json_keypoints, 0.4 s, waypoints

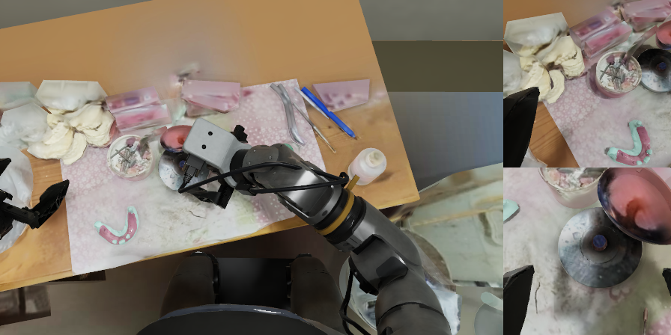R 267 75 87, 21 63 -75, 91 -40 -8, 82. L 225 279 203, 72 -30 -63, -34 -94 6, 82. Camera 99 0 761, 24 0 -97, 0 -100 0
{"right": {"points": [242.5, -0.4, 176.9, 220.8, 95.1, 90.9, 313.8, 54.5, 82.6]}, "left": {"points": [138.7, 314.8, 278.1, 207.3, 231.1, 205.6, 242.1, 326.6, 199.6]}}

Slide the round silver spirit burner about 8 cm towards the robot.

{"right": {"points": [237.3, 12.3, 174.6, 214.1, 99.1, 80.2, 309.4, 63.4, 78.8]}}
